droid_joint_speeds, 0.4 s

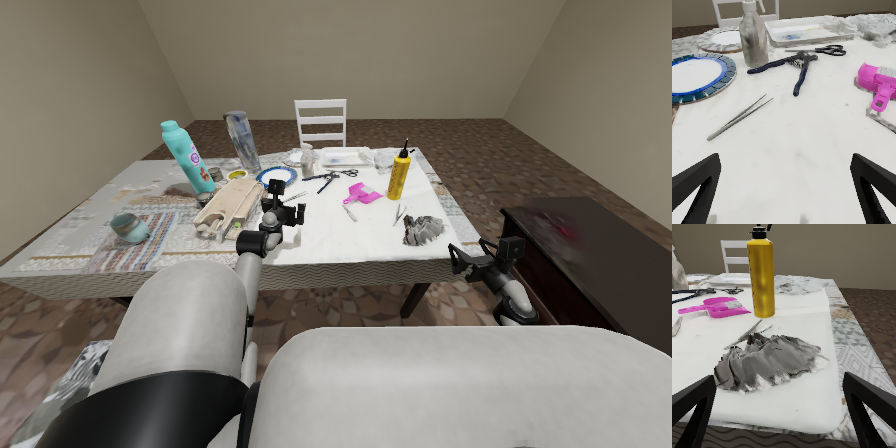R joints 55 23 34 -147 28 7 -24, 409 -291 113, 98 18 -8, 18 -98 0, 90. L joints 15 20 6 -127 13 35 -14, 593 216 111, 92 -23 -31, -24 -97 -1, 89. Torso joints 603. Base. Camera 66 61 557, 69 1 -72, 0 -100 -1

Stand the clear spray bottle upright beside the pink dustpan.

[0.00, 0.00, 0.00, 0.00, 0.00, 0.00, 0.00, 0.00, 0.00, 0.00, 0.00, 0.00, 0.00, 0.00, 0.00, 0.01, 0.000, 0.049, 0.003, 0.000]
